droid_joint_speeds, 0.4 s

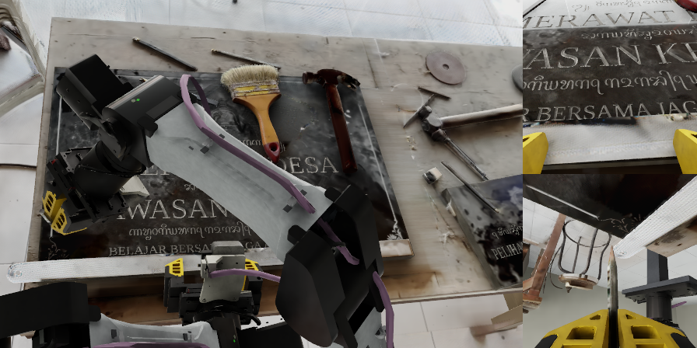R joints 49 135 124 -63 -35 104, 266 143 113, -30 54 -78, -78 -61 -13, 6. L joints -76 128 77 -23 -63 -71, 246 -68 31, 90 9 -43, 10 -99 0, 84. Camera 2 7 719, 51 -19 -84, -1 -98 22

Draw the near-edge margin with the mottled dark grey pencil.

[0.01, 0.03, 0.00, -0.03, 0.03, 0.02, 1.00, 0.00, -0.01, -0.04, 0.08, -0.05, 0.03, 0.10]
